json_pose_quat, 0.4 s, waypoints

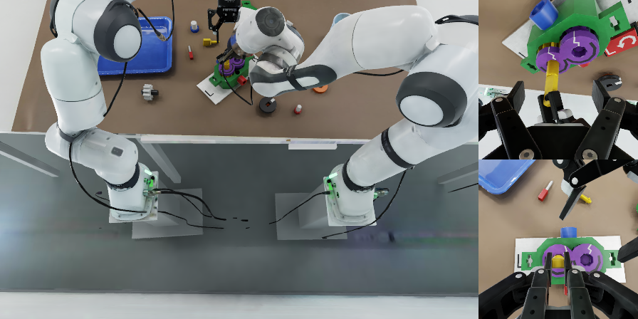R 373 53 145, 37 34 -86, 66 -75 -1, 17. L 426 46 156, -54 1 -84, 9 -99 -7, 76. Camera -281 14 1001, 31 -1 -95, 1 -100 1
{"right": {"position": [0.373, 0.053, 0.145], "rotation": [0.097, -0.903, -0.342, -0.241], "gripper": 0.017}, "left": {"position": [0.426, 0.046, 0.156], "rotation": [0.020, -0.958, -0.051, 0.282], "gripper": 0.076}}

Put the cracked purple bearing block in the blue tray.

{"right": {"position": [0.375, 0.055, 0.143], "rotation": [0.098, -0.903, -0.342, -0.240], "gripper": 0.000}, "left": {"position": [0.438, 0.020, 0.144], "rotation": [0.049, -0.955, 0.133, 0.262]}}
